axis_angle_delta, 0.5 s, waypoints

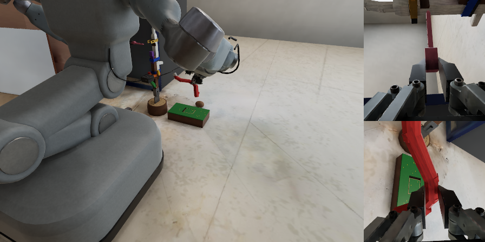R 262 -289 324, 50 56 -65, 76 7 65, 16. L 411 149 436, 63 -78 -7, -6 4 -100, 14. Camera -670 -640 755, 76 33 -56, 40 -92 0

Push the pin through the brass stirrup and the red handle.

right position: 0.7 5.8 3.0; rotation: 0.55 -0.63 0.54 8.7; gripper: 0.0
left position: 0.2 -2.5 2.0; rotation: 0.02 -0.97 -0.23 3.7; gripper: 0.0
